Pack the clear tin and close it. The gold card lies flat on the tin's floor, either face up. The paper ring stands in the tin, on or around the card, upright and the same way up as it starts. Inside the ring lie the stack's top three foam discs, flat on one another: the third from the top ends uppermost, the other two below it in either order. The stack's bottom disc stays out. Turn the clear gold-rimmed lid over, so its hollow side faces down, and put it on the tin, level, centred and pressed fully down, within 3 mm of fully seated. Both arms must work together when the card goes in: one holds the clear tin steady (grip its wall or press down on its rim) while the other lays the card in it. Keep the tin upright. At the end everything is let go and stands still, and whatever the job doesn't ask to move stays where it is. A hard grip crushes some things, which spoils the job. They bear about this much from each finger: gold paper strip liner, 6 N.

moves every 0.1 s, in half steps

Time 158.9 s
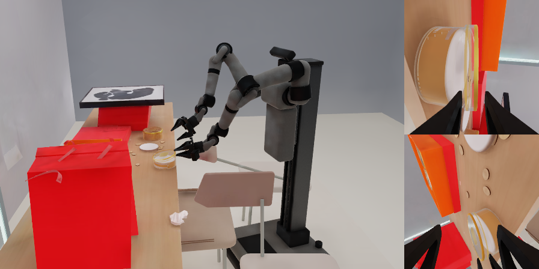C521 R463681729421547462549587504058e531581784 L466690692402521496479402499023e550602666

L502496501
L502500501
hold
L503500503
L503500503
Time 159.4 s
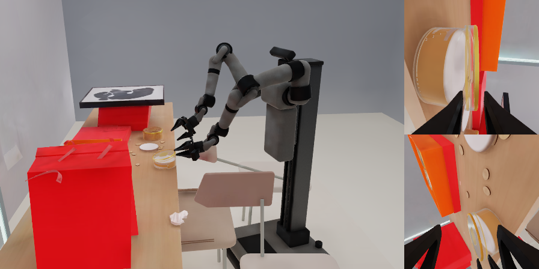C521 R463681729421547462549587504058e531581784 L466689692402521496479402499022e550601666

hold
hold
hold
L506500502
L510500501
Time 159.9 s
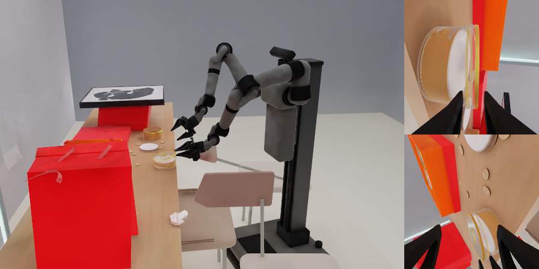C521 R463681729421547462549587504058e531581784 L467690692403522496478402499022e550601666

L518498502
L523498500
L529484497499500502513
L531468496499500502513
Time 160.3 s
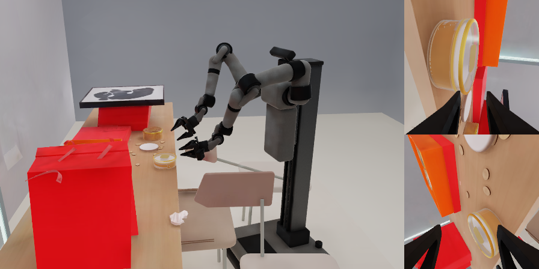C521 R463681729421547462549587504058e531581784 L473689693403522497478403498030e552599664

L532458494497498503523
L529456495497498503517e518468479
L515472501499500502508e511484481
L499486497
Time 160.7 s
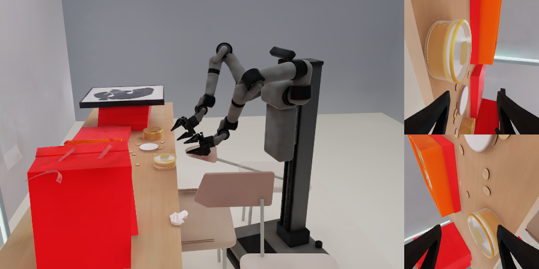C521 R463681729421547462549587504058e531581784 L479684693403523496477403498049e554594662

L494492498
L496494501
L496494501
L495494502
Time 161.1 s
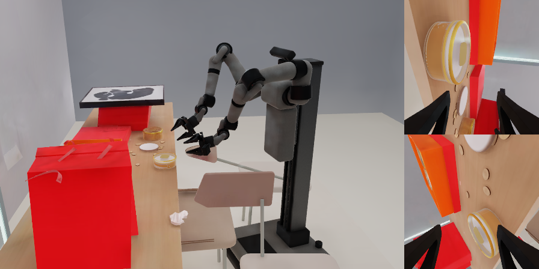C521 R463681729421547462549587504058e531581784 L479683693403523496477403498049e554593661

L496496501
L496496499
hold
hold
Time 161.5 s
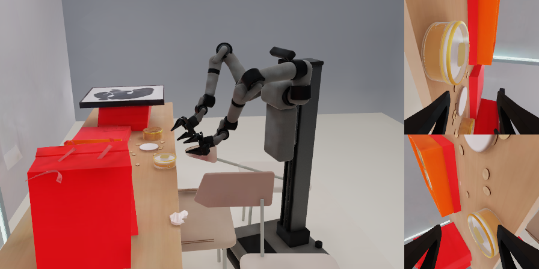C521 R463681729421547462549587504058e531581784 L478683692403522496478402498049e554593661

hold
hold
hold
hold
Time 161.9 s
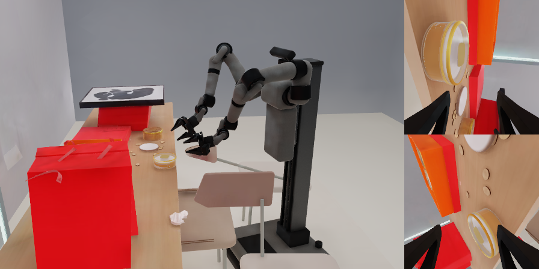C521 R463681729421547462549587504058e531581784 L478683692403522496478402498049e554593661

hold
hold
hold
hold
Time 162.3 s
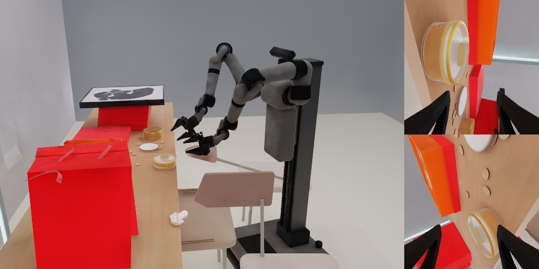C521 R463681729421547462549587504058e531581784 L478683692403522496478402498049e554593661

hold
hold
hold
